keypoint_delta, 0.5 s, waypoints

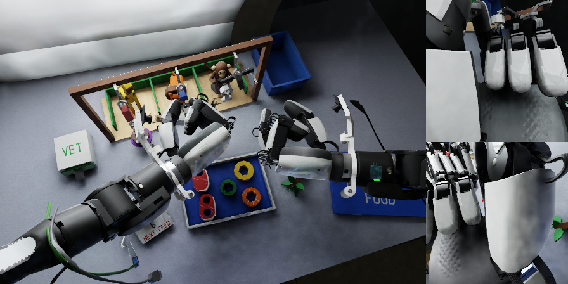R 121 500 263, -29 37 88, 95 0 31, 26, tips 23 98 80, 27 50 86, 23 74 8, 41 72 -2, 58 70 -13. L -54 500 277, -22 57 79, 97 2 26, 14, tips 35 -91 67, 36 -55 75, 15 -76 6, 30 -74 -6, 46 -72 -18. Camera 636, 0 93 37, 100 0 0

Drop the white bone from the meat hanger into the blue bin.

R500500500504500501496500498t500501500i500500500 L461503368579431525606430550
